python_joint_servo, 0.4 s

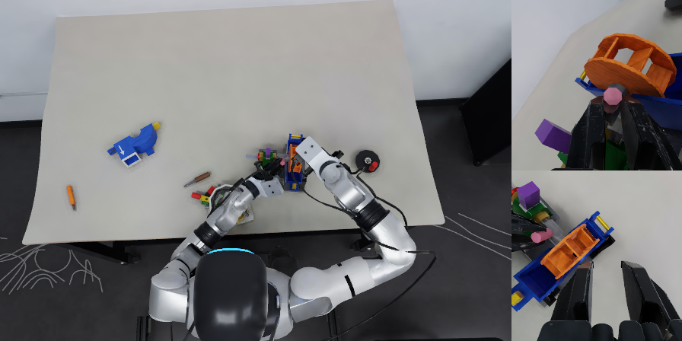R joints -64 -83 52 -19 72 51 4, 351 -180 170, 68 22 -69, 60 -71 36, 21. L joints -28 4 -39 8 24 16 -14, 354 -104 90, 69 -70 -20, -63 -43 -65, 11. Camera -10 -36 1051, 34 0 -94, -1 -100 -1
right.servo_j([-1.118, -1.445, 0.911, -0.331, 1.264, 0.893, 0.063])
right.gripper.move(0.021)
left.servo_j([-0.497, 0.074, -0.675, 0.139, 0.422, 0.279, -0.239])
left.gripper.move(0.011)

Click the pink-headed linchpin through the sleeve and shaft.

right.gripper.move(0.062)
left.servo_j([-0.499, 0.074, -0.674, 0.144, 0.419, 0.274, -0.239])
left.gripper.move(0.024)
